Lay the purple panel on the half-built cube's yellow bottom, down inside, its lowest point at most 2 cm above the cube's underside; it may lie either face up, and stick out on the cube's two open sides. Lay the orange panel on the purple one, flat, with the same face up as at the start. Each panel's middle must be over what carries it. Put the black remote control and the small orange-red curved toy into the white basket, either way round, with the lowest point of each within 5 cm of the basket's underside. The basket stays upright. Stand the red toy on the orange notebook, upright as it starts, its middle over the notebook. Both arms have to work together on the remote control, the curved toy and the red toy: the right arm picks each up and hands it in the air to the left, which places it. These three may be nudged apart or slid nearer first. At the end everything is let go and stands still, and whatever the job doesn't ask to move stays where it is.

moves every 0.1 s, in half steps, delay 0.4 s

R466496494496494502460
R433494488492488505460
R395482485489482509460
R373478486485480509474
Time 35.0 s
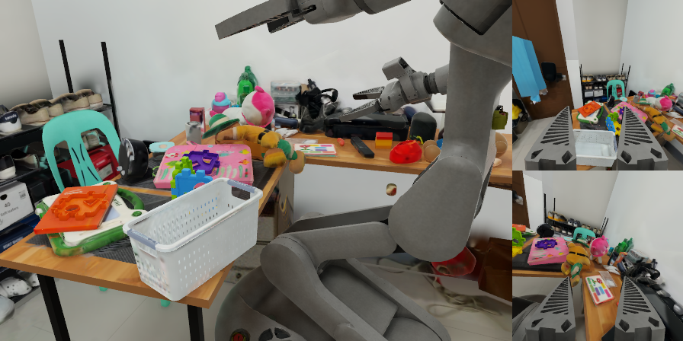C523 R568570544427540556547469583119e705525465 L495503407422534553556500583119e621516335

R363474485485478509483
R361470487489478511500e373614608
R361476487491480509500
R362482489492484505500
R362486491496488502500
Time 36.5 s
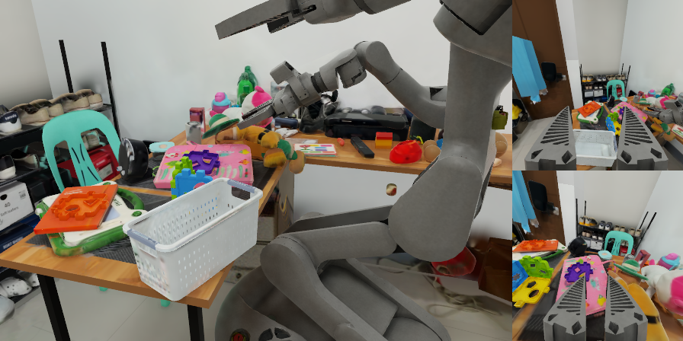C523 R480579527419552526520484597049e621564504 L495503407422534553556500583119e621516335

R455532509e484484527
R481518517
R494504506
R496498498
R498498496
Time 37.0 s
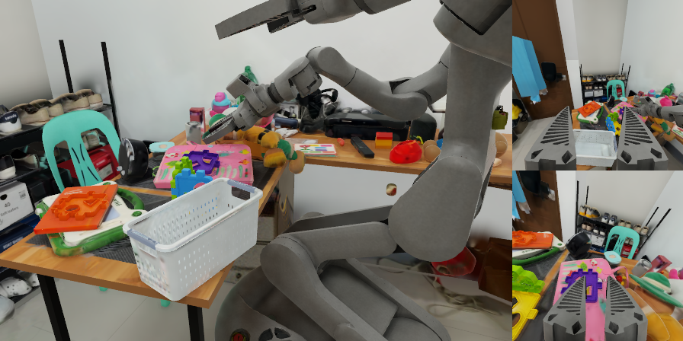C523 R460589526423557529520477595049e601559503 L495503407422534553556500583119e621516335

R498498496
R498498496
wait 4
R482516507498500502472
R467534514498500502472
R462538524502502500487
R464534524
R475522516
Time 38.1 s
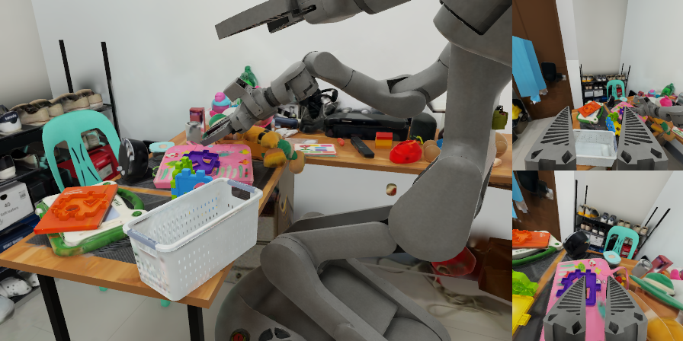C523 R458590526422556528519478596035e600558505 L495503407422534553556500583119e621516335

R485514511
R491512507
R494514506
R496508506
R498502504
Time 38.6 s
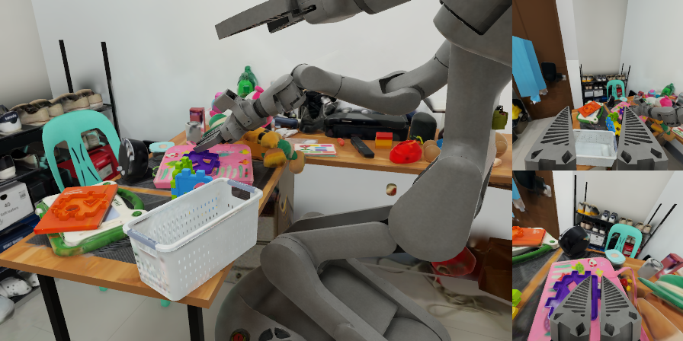C523 R451598529423556529520478595020e597556505 L495503407422534553556500583119e621516335

R500498504500502502480
R500500504500502502480
R502502504500502500494
R502502504
R502502504
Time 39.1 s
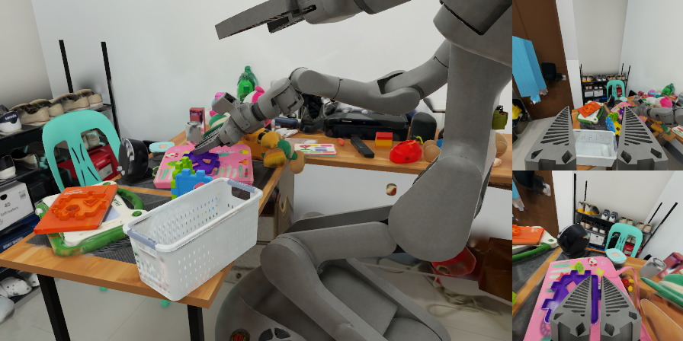C523 R450600530422556529520478596006e597556505 L495503407422534553556500583119e621516335

R504502504
R502502502
hold
hold
R502502502500500500516
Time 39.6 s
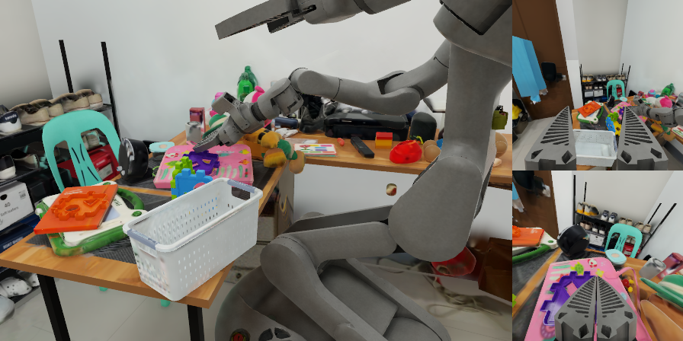C523 R450600530422556530521478595000e597556505 L495503407422534553556500583119e621516335

R502502502500500500516
R502504502500500500514
R502508500
R502506500
R500504498
R500504498500500500485
R500504498500500500485
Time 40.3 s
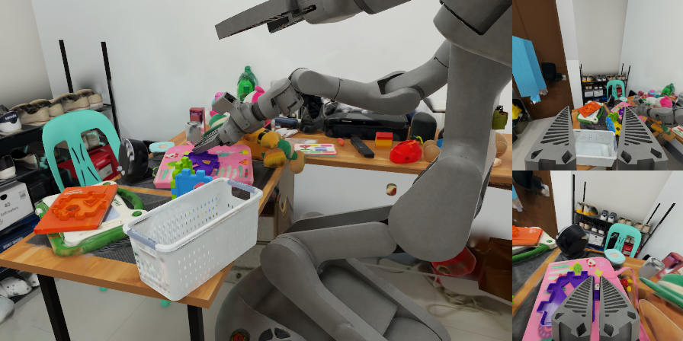C523 R450600530422555530521478595015e597556505 L495503407422534553556500583119e621516335

R502504498
R500504498
hold
hold
hold
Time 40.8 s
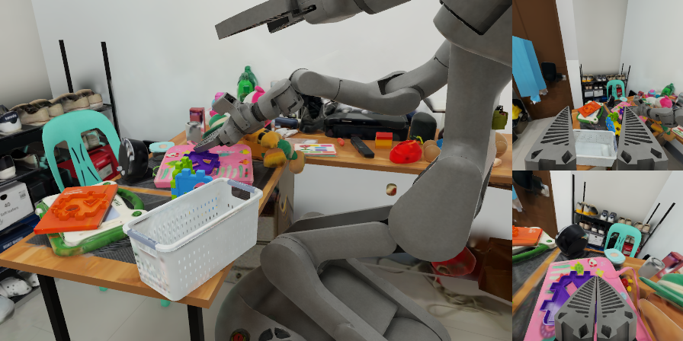C523 R450600531422555530521478595000e597556505 L495503407422534553556500583119e621516335

hold
R509472493 L470516500506498500460
R519442489498498498500 L440532500514496501460
R548442471486498497500 L418538499518492503460
R573460453478500495500 L408540498520492505475
R591492422476500496500 L404540500520492505484
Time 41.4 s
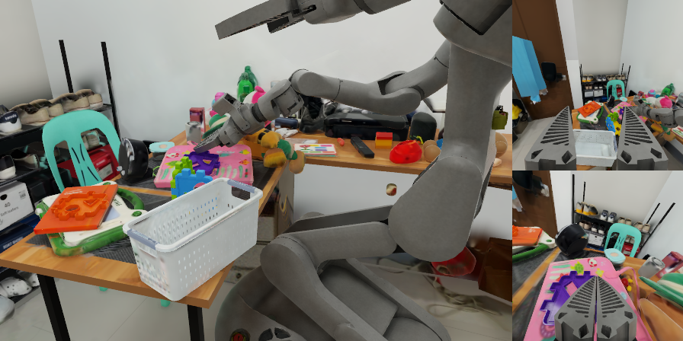C523 R451599530423556530521478595000e598557504 L493504407423534553556499583100e618519335

R595506402476498498500 L404542500522492503500e430600535
R573522389480498503500 L400546503520490503500e439584542
R550528387484500505500e566532446 L399550509520490501500
R505536398490500505500e531516460 L399552519516488501500
R469538420496502504500 L396556525514486499500e434548530
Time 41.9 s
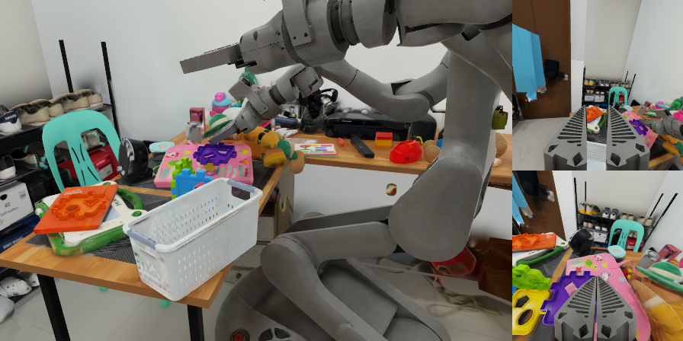C523 R468591516424562520520492598000e604561499 L470517407419525553551486585049e603537336

R456530445 L399560535510486497500e427536519
R455518457 L401566538504484494500
R469498484 L409566550499484492500
R484488497 L412564558495482490500
R492486503 L419564567489482487500
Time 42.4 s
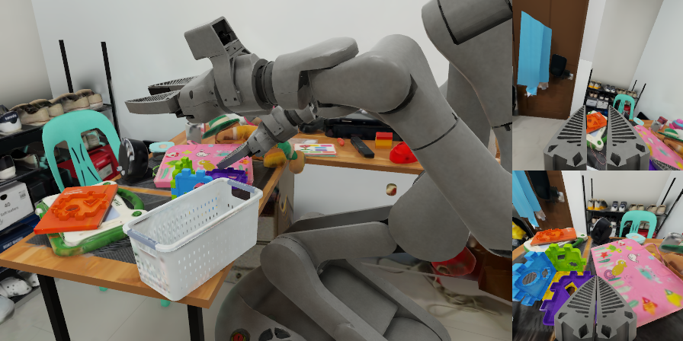C523 R470602493423562516520499598000e612566489 L445534413414520547541475587049e585554347

R492486505 L425562573487484487500
R492488505 L429560579483484485500e378516584
R492488503 L430564582481482483500e381508598
R496490504 L432560586481482485500
R498494502 L432560586481482485500
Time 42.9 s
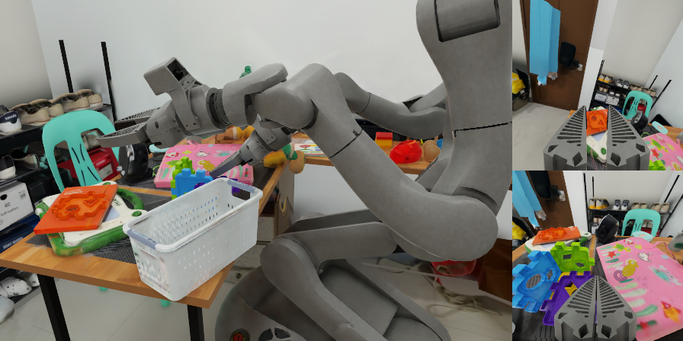C523 R467604490423562516520499598000e610565486 L425554429411533532526477594049e561562361

R498496502 L434560586483484483500
L434560586483484483500
L439558576487486487500e444464625
L444556564489488489500e459462610
L463554550497494492500
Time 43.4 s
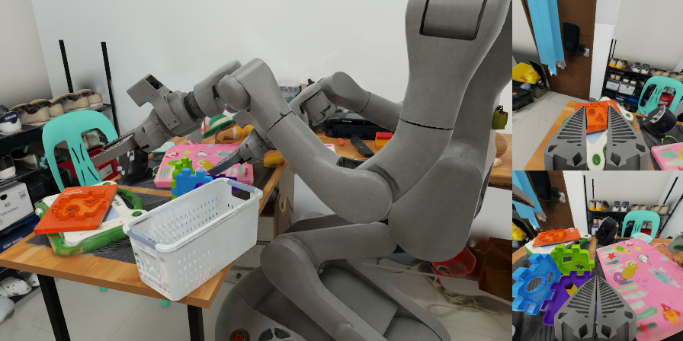C523 R466602490422561516520500598000e610565486 L410573450415551511509492599049e537562386

L470544526
L482524505
L492506499e504500506
L496496502e505502508
hold
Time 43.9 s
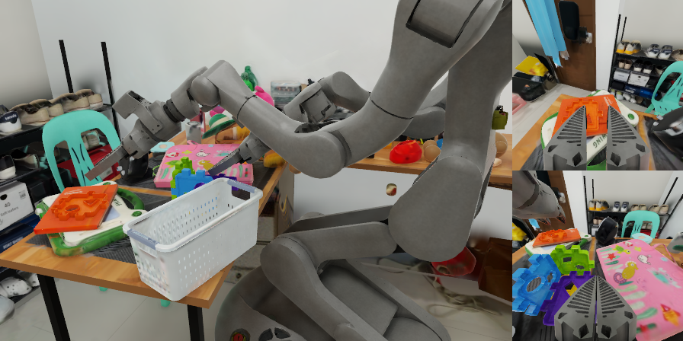C523 R466602491422561517520500598000e610565486 L398588462419559500500500600049e526555407

hold
hold
hold
hold
hold
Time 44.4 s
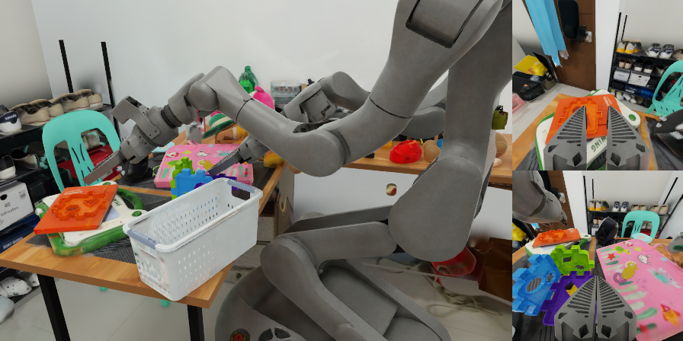C523 R466602491422561517521500598000e610565486 L397589462419558499500500600049e525555407

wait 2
R492520497 L480518501500500500472
R486542493 L462534500500500500472
R491542489 L450538495500500502487
R498530494 L448536497
R500516496 L464526498e481484509
R502510494 L480514501e491490511
R503504492500498498521 L490514503
R503504492500498498521 L492514503
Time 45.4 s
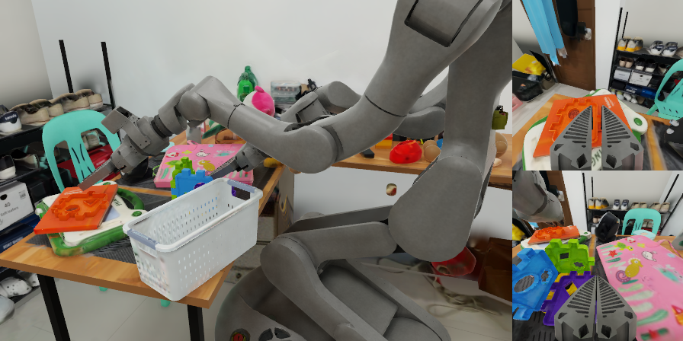C523 R464608491422561517521500598000e610565486 L389597462419559500500500600020e522552407

R503504492500498498516 L494506500
R502504494 L496498500
R502504494 L498498500500498500480
R502502496 L498498500500498500480
L498498498500498500495
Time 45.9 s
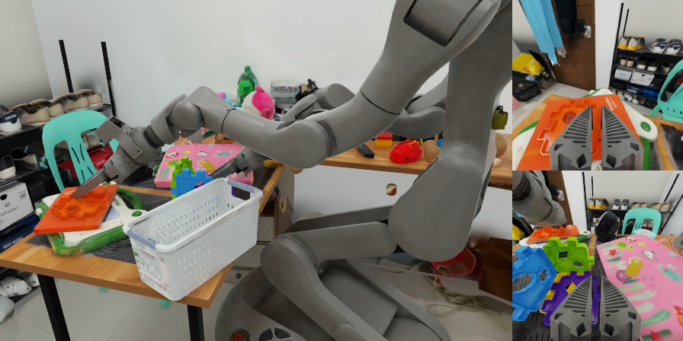C523 R464609491422561517521500598019e610565486 L386601462419558500500500600020e520551408

hold
hold
hold
hold
hold
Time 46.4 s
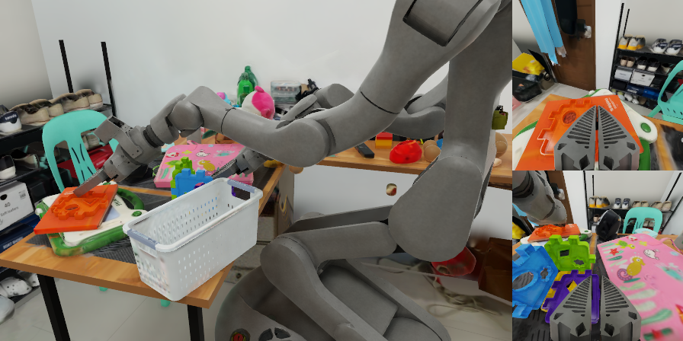C523 R464610490423561516520500598019e610565486 L386601463419558499500500600002e519550408

hold
R516474497 L508470503500502500499
R532446494 L516442505502504500499
R556444504500494502540 L547434523506518500499
R569452511500486504540 L572442535508530501499
R598474538504474506540 L597452548510544503499
R619490554505464508540 L612458557512552503499
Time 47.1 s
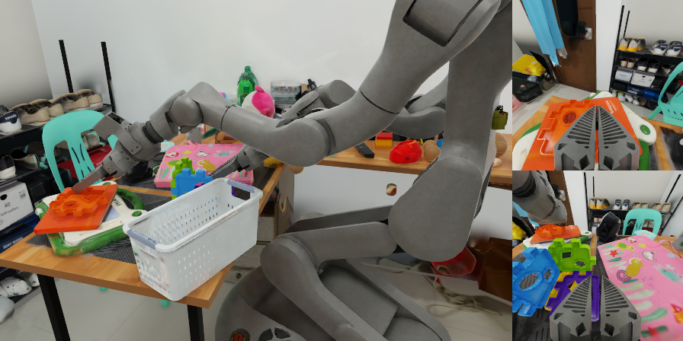C523 R467603490422561517520499598019e614565490 L386594462418558500500500600002e521552406

R632500573507460509540 L620464558510554503499
R634502573509460509523 L619464554510554503499
R634504571510460507508 L621466552508550503499
R634506567510460507500 L623470548506548502499
R636506565510460507500 L627480550504544502499e502482414
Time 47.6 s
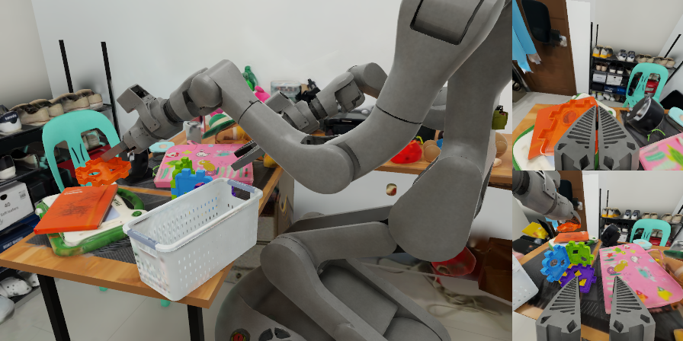C523 R489594497416554496495499600097e637561508 L409579475423553535536490593002e528558392

R640512559510462503500 L627488548500538502499e497478422
R643516551510466497500e582400503 L629500545494532504499
R644518542509470493500e570448471 L629504545490528503499
R654530538505478486500 L635516545486522501499
R654528536507484482500 L635518543486518503499e504504506
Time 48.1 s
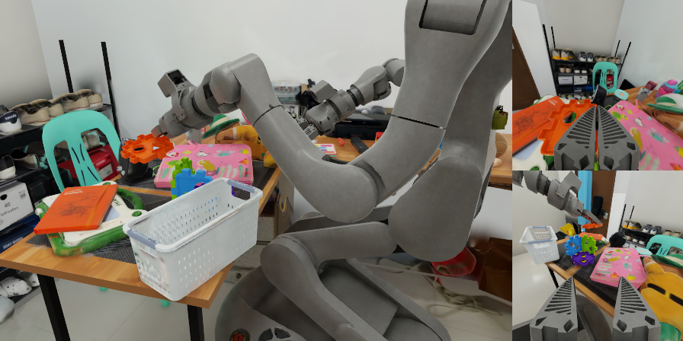C523 R518589515417547471462489592104e672535530 L439570489442548566569486571002e532558374

R648520534509492479500 L639524543486518503499e504504506
R644512536512498477500e565496430 L628530532484516503499
R644510536514506471500e563488428 L594556508488512501499
R640504539518512469500 L559576488492510501499e495470427
R642504533520518463500 L513592461494506502499e485448397
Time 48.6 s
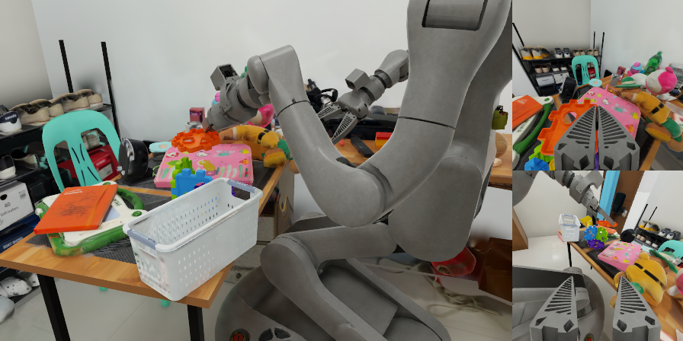C523 R551587528427557462444483581104e688522524 L470572500453554570581496558002e533557370

R644502532523522459500 L491596447
R646500530523524457500 L485584451
R646500532525526458500e538470438 L493570461
R644498534525528458500e532472444 L497540478
R638490537527528462500 L505518490
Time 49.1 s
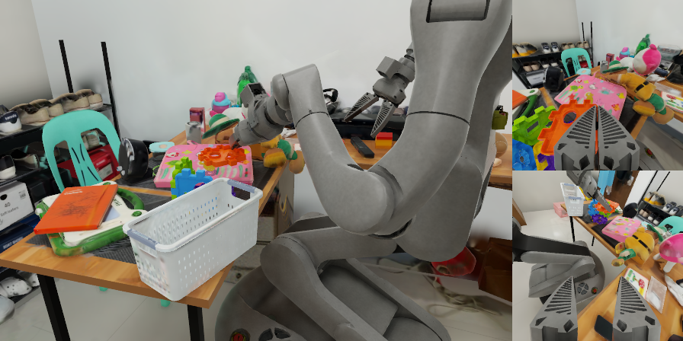C523 R584585540443580482449482584104e702516508 L480588497456557570585500553002e533553360

R620508530521522461500 L506506498
R605528521513518459500 L504504498
R559544512504508466500 L504504498
R522556503496502476500e467502572 L504504498
R504538500495498488500e475514542 L504502500
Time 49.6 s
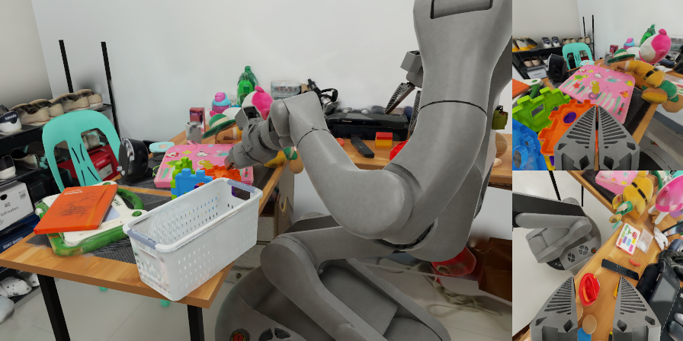C523 R617583549474596512462479590104e708508500 L478596492456558569585501553002e534549352

R496508506
R500498504
hold
hold
hold
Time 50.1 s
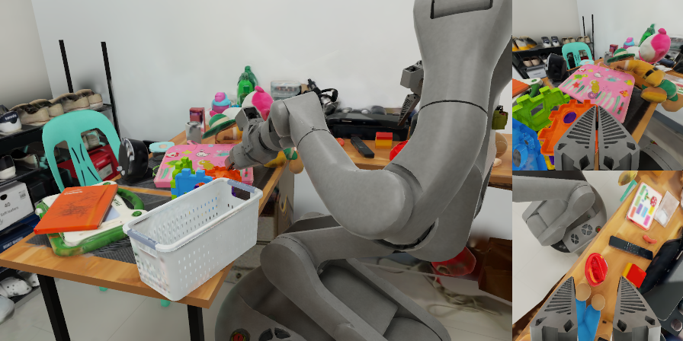C523 R625592550491599512462486591104e705504509 L479596492457558569585500553002e534549352

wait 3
R502524504498502496500 L494522498
R504546506499504492500 L486544493
R505560508497504490500 L489544491
R503560510497504492500e474528530 L494530496
R503558508497504492500e474530524 L498514500
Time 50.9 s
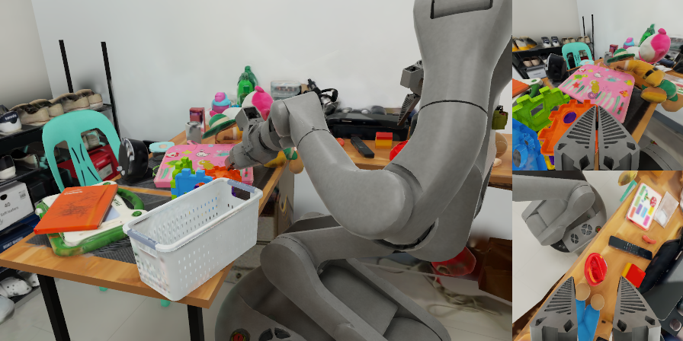C523 R625593551492599512462486591104e704505510 L479597492457558569585500553001e534549352

R499548512498504494500 L498506500
R497536512 L500502500500498500520
R498528506 L500502500500500500520
R500516500 L498500498500500500516
R498506498
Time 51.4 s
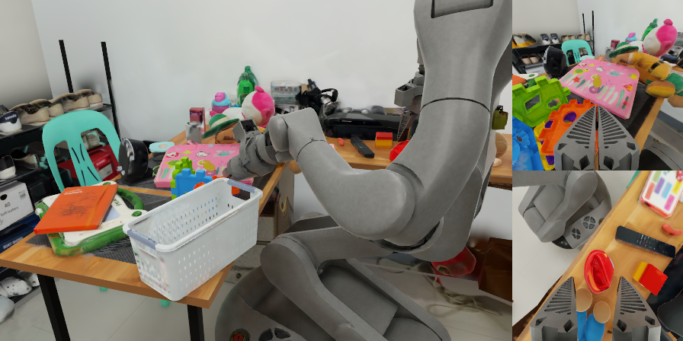C523 R627608552500600509464492593104e699509516 L477604491457558569585500553001e535548351

R498502496498500500460
R500502496498500500460e498512496
R500502496500500500460e500512494
R500502498500500500460
R502502496500500498460
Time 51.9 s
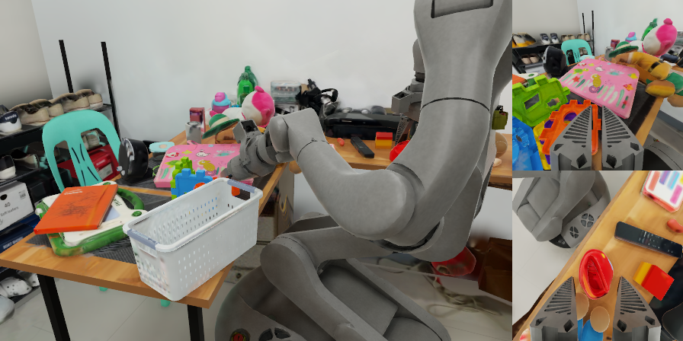C523 R627611553500600509464492593086e698511518 L477604491457558569585500553020e535548351

R502502498498500498460
R502502498
R502502496
R502502496
R502502496
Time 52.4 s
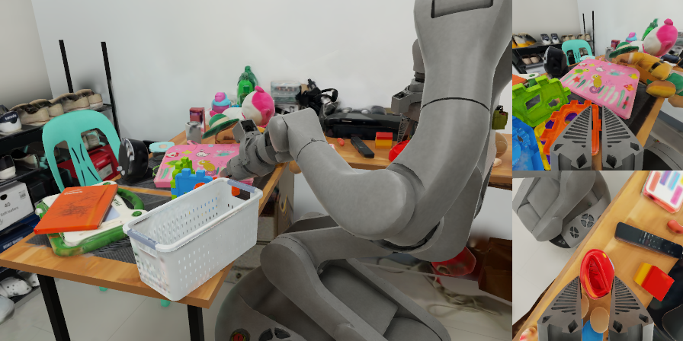C523 R626611553501600509464492593075e698511518 L477604491457558569585501553020e535548351

R502502496
R502502496
R502502496
R502502496
R502502496
R492472499502500506490 L509474487
R482442503503500510490 L518448473
R464430500507500518490 L532432474494512506540
R450434495509498523490 L537428480487522511540
R419452485510498531490 L536426496481538521540
R391472477511496539490 L535424512476550528540
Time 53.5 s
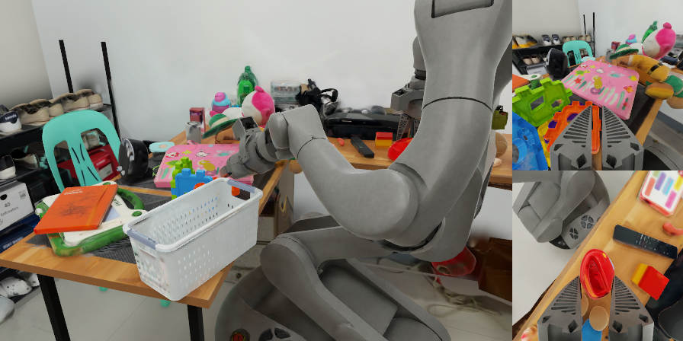C523 R624605554497599510464490593075e699512515 L478598488456557569585500553020e533545349

R376486468511494543490 L525420516474554532539
R372490468511494543490 L525418518472556534522
R370490467509494541490 L519412515473554538507e410352522
R368486467511494541490 L509402513477552543500e430356521
R368482467512490537490 L507392511481550545500
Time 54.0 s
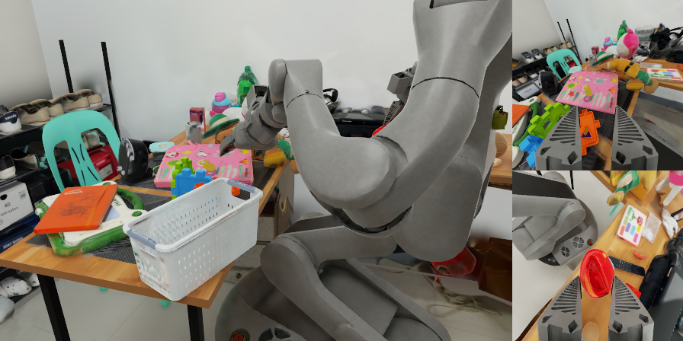C523 R603597549470594518467472590075e702519506 L488581488471563572596521521098e522529346

R372478468510488533490 L511384513485550545500
R372472470510484529490 L511394519487548545500
R372468470512482525490e460528554 L510404527489546543500
R372460470513478519490e445526581 L501452540496526528500
R374458466511474515490 L489496547501508512500
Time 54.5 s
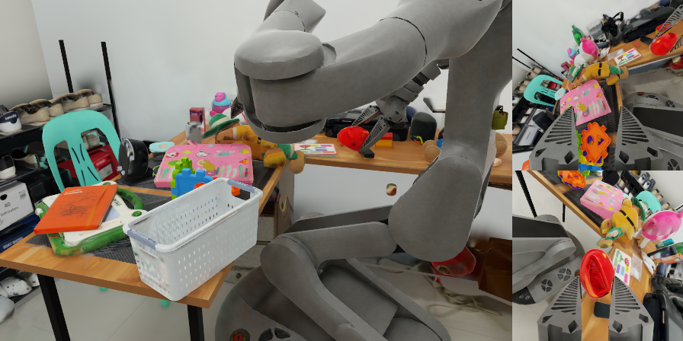C523 R571596540441578521472455585075e699530499 L497562490484572568582547469104e504502352

R377452474511474513490 L494512530
R379448476511474509490 L495500512
R383442480514474507490 L496496502e502510500
R385436486514474507490 Le502512498
R387436487514476507490
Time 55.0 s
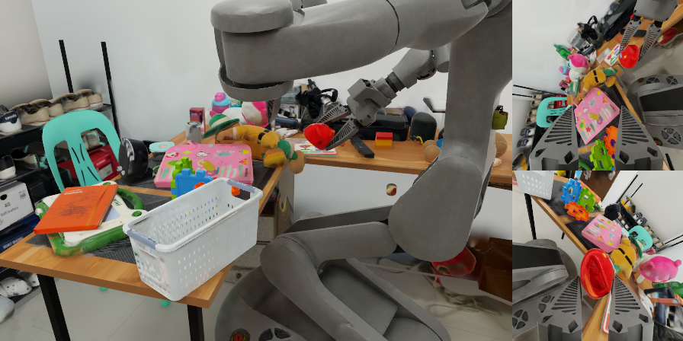C523 R542589529426566513464446576075e685537514 L498555498485572567564559451104e498495359

R389432489514476507490
R384424492514476507490
R379424486513474509490
R397430487511480509490
R420442491508484507490
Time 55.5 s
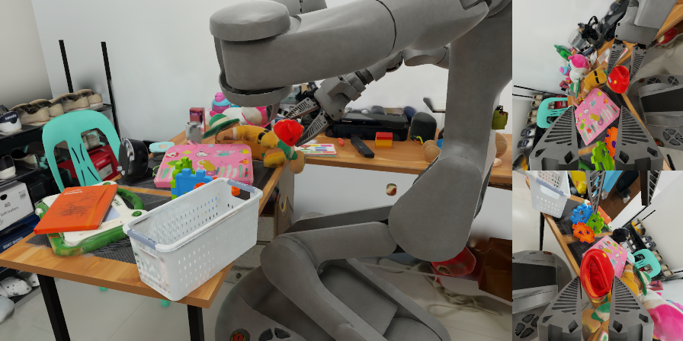C523 R517582519424565499449441563075e661540533 L498555498485572567564559451104e498496360

R456466495504492504490
R482480499
R496496498
hold
hold
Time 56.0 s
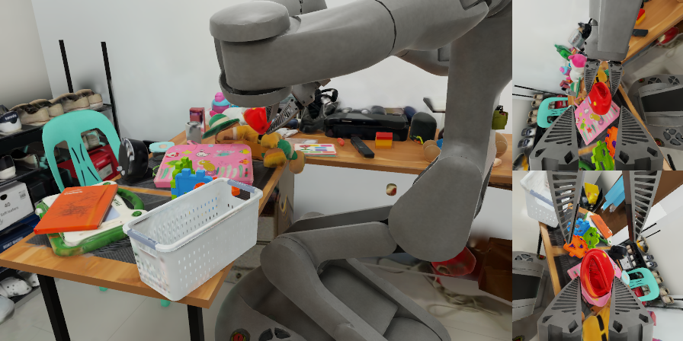C523 R497571516423563491442436551075e641540541 L498555498484572568564560452104e498497361

hold
hold
hold
L495518516502502500500
L490536531
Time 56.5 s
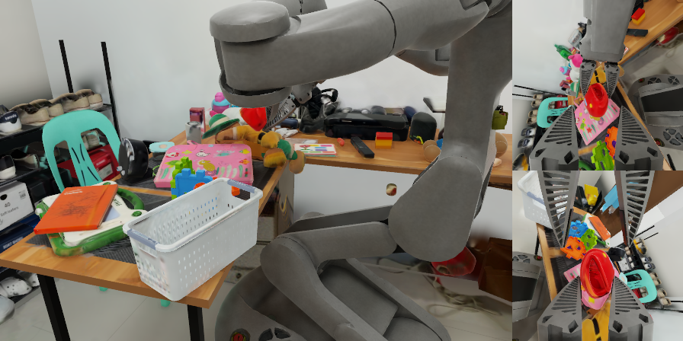C523 R497570516423563491442436551075e639540541 L498555498484572568564560452104e498497361

L494546538502504496500
L493542540504504496500
L494534532
L498526524
L499510516
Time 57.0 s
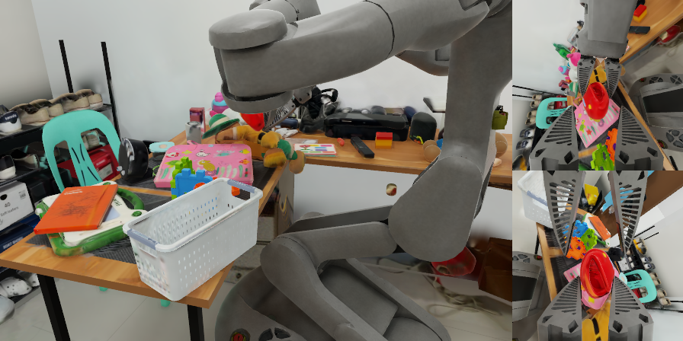C523 R497570516423563491442436550075e639540541 L496560502485572568564559451104e497500363

L501502508
L502498504500500500460
L500498504500500500460
L500498502500500502460
L502502500500502500460
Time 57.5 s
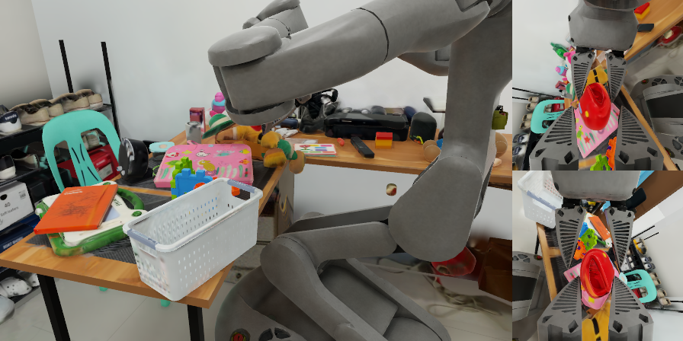C523 R497570516423563491442436550075e639540541 L495566507487571569564559451104e496504367

L502502500500502500460
L504502500500500500460
L504502500
hold
hold
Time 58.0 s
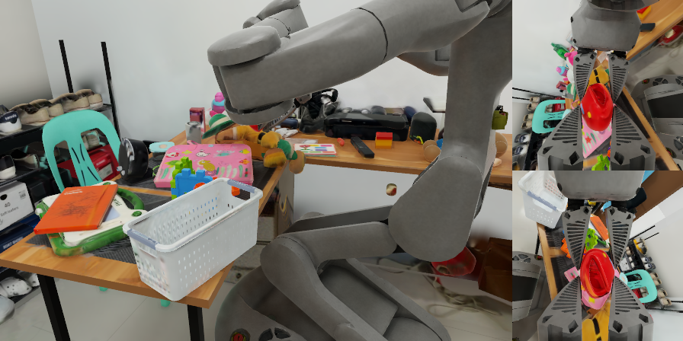C523 R497570516423563491442436550075e639540541 L494565507486571569564560451073e496504367

hold
R500498500500500500531
R500500500500500500531
R528480506500500498529
R555464512500500496506
